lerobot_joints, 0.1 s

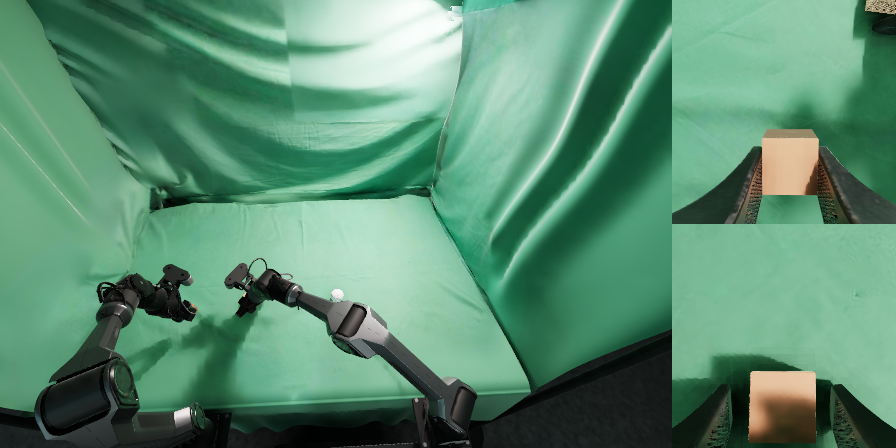R joints 55 150 -131 1 46 -3, 352 209 14, 28 40 -87, 82 -57 0, 55. L joints 19 82 -52 -14 50 58, 279 361 106, 29 -17 -94, -48 -88 1, 29. Camera -109 -34 896, 65 -3 -76, -6 -100 -1
{"right_j1.pos": 54.9, "right_j2.pos": 149.6, "right_j3.pos": -130.8, "right_j4.pos": 1.5, "right_j5.pos": 45.9, "right_j6.pos": -3.3, "right_grip.pos": 55, "left_j1.pos": 19.0, "left_j2.pos": 82.3, "left_j3.pos": -51.7, "left_j4.pos": -14.3, "left_j5.pos": 50.4, "left_j6.pos": 57.7, "left_grip.pos": 29}

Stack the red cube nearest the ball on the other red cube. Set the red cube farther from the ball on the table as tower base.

{"right_j1.pos": 54.7, "right_j2.pos": 148.9, "right_j3.pos": -131.0, "right_j4.pos": 1.9, "right_j5.pos": 45.7, "right_j6.pos": -3.9, "right_grip.pos": 56, "left_j1.pos": 19.0, "left_j2.pos": 82.3, "left_j3.pos": -51.7, "left_j4.pos": -14.3, "left_j5.pos": 50.4, "left_j6.pos": 57.7, "left_grip.pos": 25}
